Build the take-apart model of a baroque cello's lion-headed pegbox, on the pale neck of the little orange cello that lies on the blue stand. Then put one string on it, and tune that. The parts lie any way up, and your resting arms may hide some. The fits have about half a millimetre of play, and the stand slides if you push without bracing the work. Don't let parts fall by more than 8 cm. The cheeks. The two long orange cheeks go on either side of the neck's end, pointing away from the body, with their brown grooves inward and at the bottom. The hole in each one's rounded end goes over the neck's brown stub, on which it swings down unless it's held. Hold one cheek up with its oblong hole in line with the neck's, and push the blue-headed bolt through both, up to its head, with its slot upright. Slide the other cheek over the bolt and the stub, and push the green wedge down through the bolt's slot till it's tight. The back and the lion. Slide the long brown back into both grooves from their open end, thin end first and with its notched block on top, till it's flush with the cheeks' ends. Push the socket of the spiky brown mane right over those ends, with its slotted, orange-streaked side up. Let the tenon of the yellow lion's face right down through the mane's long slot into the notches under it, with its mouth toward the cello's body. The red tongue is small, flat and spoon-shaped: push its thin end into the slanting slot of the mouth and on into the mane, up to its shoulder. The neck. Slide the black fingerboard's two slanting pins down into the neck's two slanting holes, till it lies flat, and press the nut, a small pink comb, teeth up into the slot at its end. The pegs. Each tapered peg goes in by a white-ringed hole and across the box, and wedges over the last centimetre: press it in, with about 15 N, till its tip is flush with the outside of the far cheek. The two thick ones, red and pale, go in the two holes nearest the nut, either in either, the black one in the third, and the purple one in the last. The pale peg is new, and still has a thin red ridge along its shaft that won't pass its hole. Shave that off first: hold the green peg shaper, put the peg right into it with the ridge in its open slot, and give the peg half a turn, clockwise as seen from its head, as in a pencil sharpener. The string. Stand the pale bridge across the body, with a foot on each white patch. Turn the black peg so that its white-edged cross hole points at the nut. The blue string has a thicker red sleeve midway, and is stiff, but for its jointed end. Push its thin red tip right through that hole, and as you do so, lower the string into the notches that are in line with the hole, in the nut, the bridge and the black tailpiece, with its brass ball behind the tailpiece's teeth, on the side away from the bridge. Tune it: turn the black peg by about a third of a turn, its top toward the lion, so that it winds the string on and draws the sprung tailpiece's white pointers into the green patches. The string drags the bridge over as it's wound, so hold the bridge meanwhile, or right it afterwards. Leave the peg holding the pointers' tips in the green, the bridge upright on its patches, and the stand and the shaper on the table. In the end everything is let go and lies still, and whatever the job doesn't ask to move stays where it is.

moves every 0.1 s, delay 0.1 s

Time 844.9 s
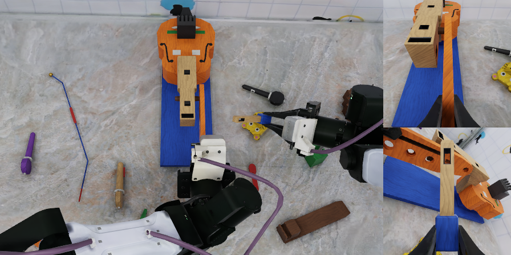C562 R540683350411526537512435575019 L509684337499535594600501501009

L499498502500500499492
L499498502
hold
hold
hold
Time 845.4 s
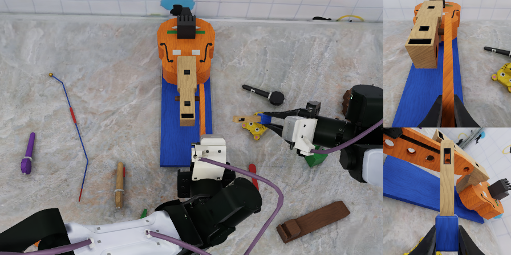C562 R540683350411526537512435575019 L509683337499535594600501501009

hold
hold
L503501499
L505501498500500501492
L505501498
L505500499500500500492
L501500501
L498500502500500499492
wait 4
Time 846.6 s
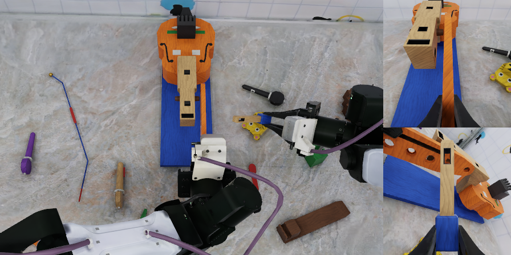C562 R540683350411526537512435575019 L509683336500535594600500500009

hold
hold
hold
hold
